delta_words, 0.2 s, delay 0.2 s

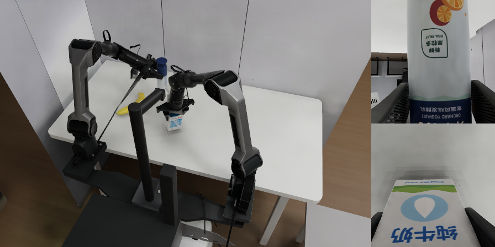R -50 944 934, -11 99 13, 93 6 36, 61. L -112 855 1120, 86 50 -4, 4 1 100, 49. Camera 1030, 0 73 68, 100 0 0

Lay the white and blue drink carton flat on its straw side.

R right 26 up 13 away 49 tipaway 19 ccw 1 tipleft 11 close 6 L right 0 tipaway 0 close 7
